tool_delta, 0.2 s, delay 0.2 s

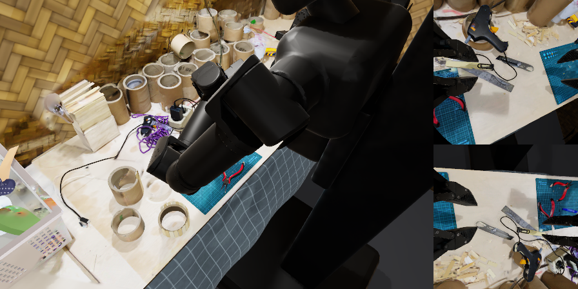R 234 750 906, -30 91 -28, -69 -1 73, 45. L 48 780 778, 30 89 34, 54 13 -83, 33. Camera 865, 0 79 62, 100 0 0

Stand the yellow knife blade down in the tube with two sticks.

R484504492500500502501 L508493507500500501501
